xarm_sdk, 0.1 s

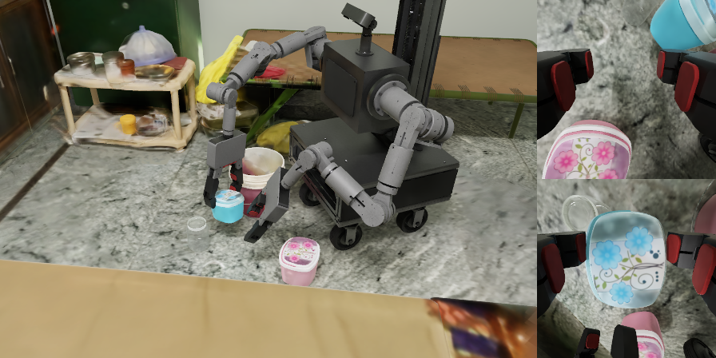R 548 -93 211, 13 5 -99, -86 -49 -14, 102. L 490 110 207, 31 -42 -85, -43 -86 27, 106. Camera 911 1474 1402, -28 -78 -56, -94 34 0
right.set_servo_cartesian([547.5, -92.7, 211.2, -172.1, -1.4, -60.7])
right.set_gripper_position(818)
left.set_servo_cartesian([489.8, 110.2, 207.4, 162.5, -26.5, -18.3])
left.set_gripper_position(850)

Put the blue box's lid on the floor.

right.set_servo_cartesian([547.4, -92.8, 211.2, -172.1, -1.4, -60.7])
right.set_gripper_position(682)
left.set_servo_cartesian([492.7, 80.3, 214.3, 166.7, -32.0, -30.9])
left.set_gripper_position(848)
